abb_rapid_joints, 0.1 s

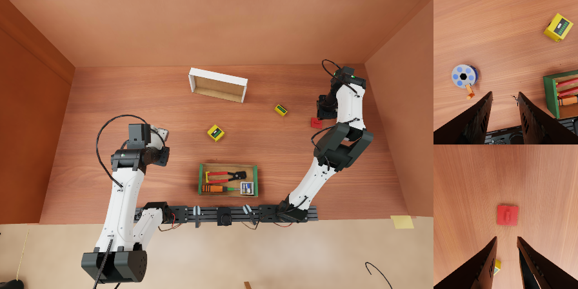R joints -22 132 118 -73 8 75, 419 -447 87, 0 -15 -99, -99 13 -2, 32. L joints 0 64 53 -60 5 15, 234 240 150, 33 -8 -94, -25 -97 -1, 41. Camera 39 25 878, 30 0 -95, -1 -100 0
T_ROB_R: MoveAbsJ [-21.9,131.7,118.4,-73.1,7.9,74.8], vmax, fine, tool0;
T_ROB_R: g_MoveTo 32.4;
T_ROB_L: MoveAbsJ [0.1,63.6,52.9,-60.0,4.9,15.0], vmax, fine, tool0;
T_ROB_L: g_MoveTo 41.1;

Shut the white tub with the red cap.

T_ROB_R: MoveAbsJ [-22.7,135.4,123.0,-74.6,9.2,78.5], vmax, fine, tool0;
T_ROB_R: g_MoveTo 33.6;
T_ROB_L: g_MoveTo 40.3;
